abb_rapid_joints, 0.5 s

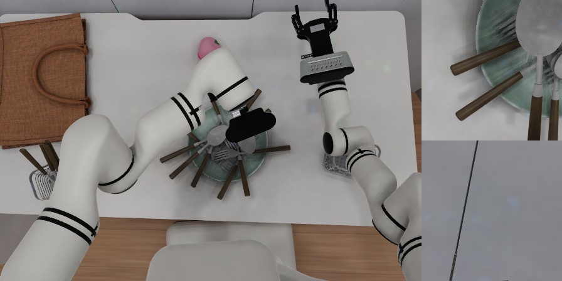R joints 40 116 -124 -22 59 -43 -18, 600 -203 180, 99 12 -5, 13 -96 24, 62. L joints -83 -120 119 39 -42 -74 102, 431 -2 97, 30 2 -95, -33 94 -8, 13. Camera 158 -9 889, 18 6 -98, -1 -100 -6
T_ROB_R: MoveAbsJ [39.8,116.5,-123.7,-22.5,59.0,-42.6,-18.3], vmax, fine, tool0;
T_ROB_R: g_MoveTo 62.0;
T_ROB_L: MoveAbsJ [-82.8,-119.8,118.8,39.2,-41.6,-73.7,101.5], vmax, fine, tool0;
T_ROB_L: g_MoveTo 13.0;

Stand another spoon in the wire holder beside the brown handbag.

T_ROB_L: MoveAbsJ [-83.7,-117.5,122.9,40.7,-46.0,-73.5,99.8], vmax, fine, tool0;
T_ROB_L: g_MoveTo 0.0;
